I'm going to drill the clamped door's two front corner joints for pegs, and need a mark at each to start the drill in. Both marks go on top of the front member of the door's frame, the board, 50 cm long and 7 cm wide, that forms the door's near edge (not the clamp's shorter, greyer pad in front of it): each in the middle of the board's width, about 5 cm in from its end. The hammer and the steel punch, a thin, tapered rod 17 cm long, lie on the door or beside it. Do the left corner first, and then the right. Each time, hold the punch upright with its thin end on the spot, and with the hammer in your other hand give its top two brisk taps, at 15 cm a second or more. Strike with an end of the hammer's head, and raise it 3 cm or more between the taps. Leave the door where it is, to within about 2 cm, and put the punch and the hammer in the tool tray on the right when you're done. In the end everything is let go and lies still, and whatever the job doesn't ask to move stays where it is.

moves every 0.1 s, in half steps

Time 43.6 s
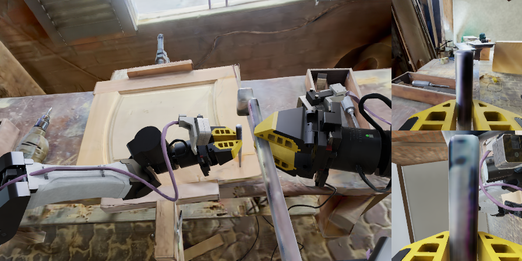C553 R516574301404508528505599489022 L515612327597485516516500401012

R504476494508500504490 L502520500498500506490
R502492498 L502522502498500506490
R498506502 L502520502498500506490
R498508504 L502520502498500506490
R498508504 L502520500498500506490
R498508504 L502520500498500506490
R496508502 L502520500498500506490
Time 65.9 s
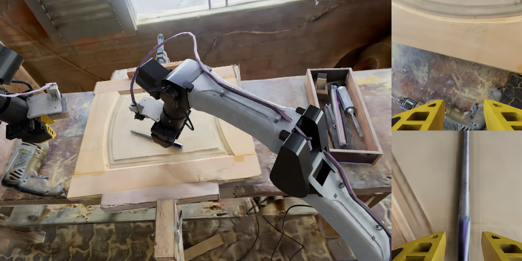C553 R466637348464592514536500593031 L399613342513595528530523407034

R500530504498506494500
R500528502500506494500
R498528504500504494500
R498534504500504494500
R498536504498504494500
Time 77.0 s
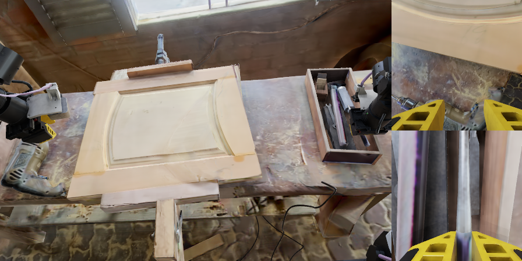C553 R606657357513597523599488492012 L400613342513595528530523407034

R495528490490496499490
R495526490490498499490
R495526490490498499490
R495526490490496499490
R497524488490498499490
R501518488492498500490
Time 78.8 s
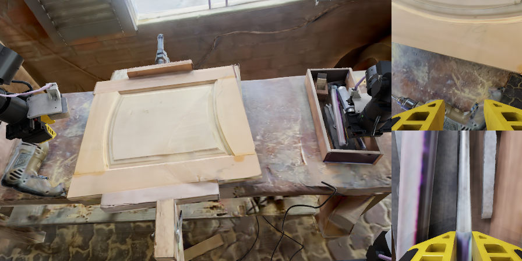C553 R605660357512597520599489495017 L400613342513595528530523407034

R496500498498500500505
hold
R496472504
R495446510
R493412512506502500500
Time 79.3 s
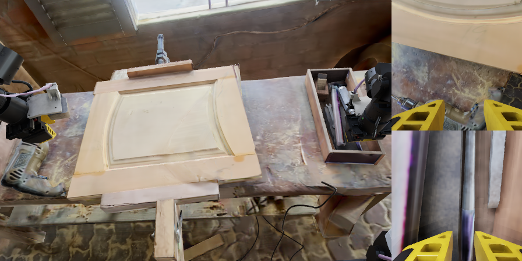C553 R605660353512598513599488496019 L400613342513595528530523407034

R493382520510502499500
R491360520514502499500
R483354513514502501500
R478358501512500503500
R472364493510500505500
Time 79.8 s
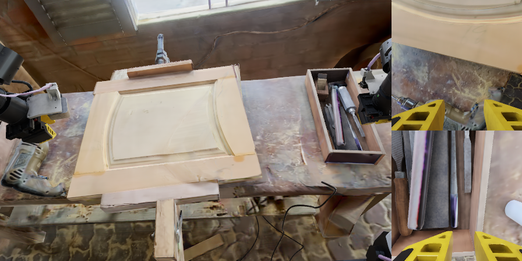C553 R606640355515598514599486495019 L400613342513595528530523407034

R471368486508500506500
R469366484510500507500
R469366482510500507500
R467366478510500507500
R469398484510500507500
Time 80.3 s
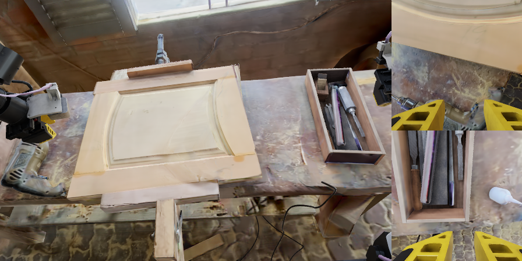C553 R606619352515598515599485495019 L400613342513595528530523407034

R471434488508502506500
R472464491508502506500
R474470501510502507500
R476470509514502505500
R477468513516502505500
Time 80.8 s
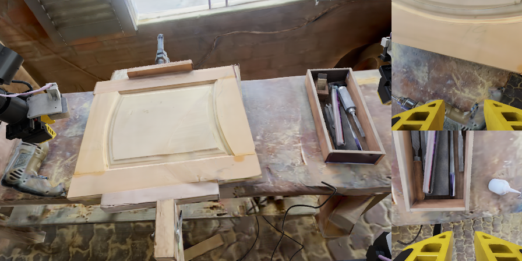C553 R605617350514598512599486495019 L400613342513595528530523407034

R479470513516500505500
R483472511514500503500
R490482507510500503500
R494494508
R498504506
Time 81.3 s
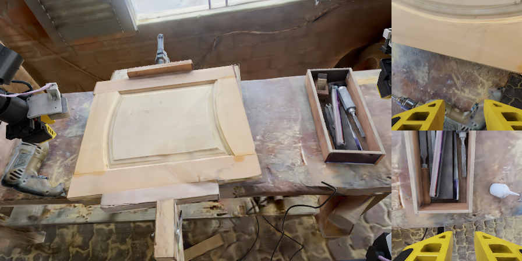C553 R603612350514597518599487494019 L400613342513595528530523407034

R500504506
R500504504
R502506502
R502504500
R502506500
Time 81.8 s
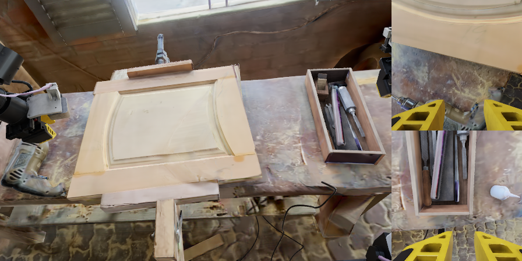C553 R603612351514597519599487494019 L400613342513595528530523407034

R500506498
R500506500
R500506498
R500506498
R500504498
R500506498
R500506498
R500506498
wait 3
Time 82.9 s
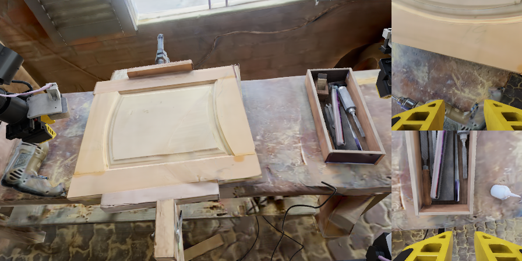C553 R603613351513597519599488494019 L400613342513595528530523407034

hold
hold
hold
hold
hold
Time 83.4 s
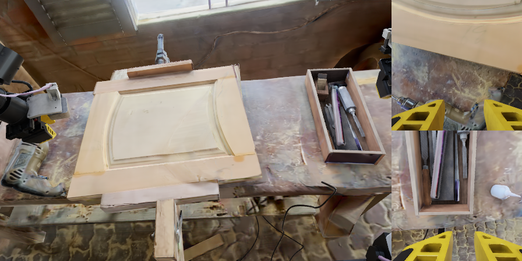C553 R603613351513597519599488494019 L400613342513595528530523407034

hold
hold
hold
hold
hold
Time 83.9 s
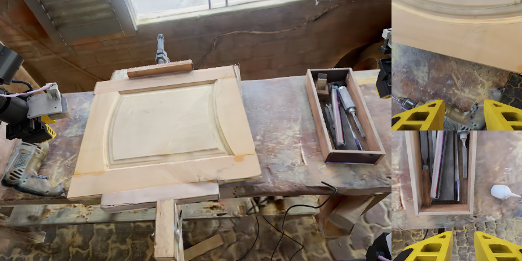C553 R603613351513597518599488494019 L400613342513595528530523407034

done
